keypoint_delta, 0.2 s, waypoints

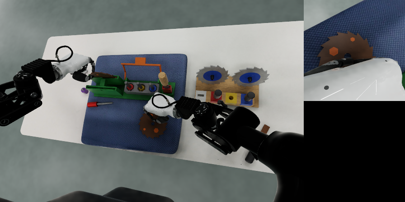R -142 675 108, -51 76 -41, -72 -11 68, 0, tips -36 136 215, -32 151 203, -40 120 159, -60 125 150, -80 130 142. L -363 599 283, 35 94 -8, 17 2 99, 9, tips 36 133 219, 33 159 207, 41 123 159, 61 128 151, 82 135 145. Camera 745, -20 95 25, 98 20 0

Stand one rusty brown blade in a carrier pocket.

R498510499501500499501500499t500500500i500501500 L499500498502500519496500482t500494502i499506501
